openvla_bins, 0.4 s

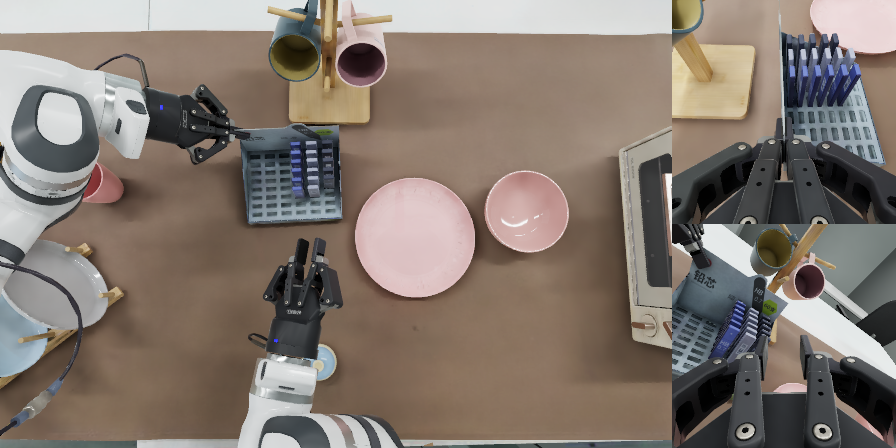R -38 35 673, 16 -94 29, 81 -5 -59, 32. L -161 -153 749, 77 7 63, 1 99 -12, 3. Camera 854, 0 -12 -99

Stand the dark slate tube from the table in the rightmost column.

128 128 128 128 128 128 90 128 128 128 128 128 128 116
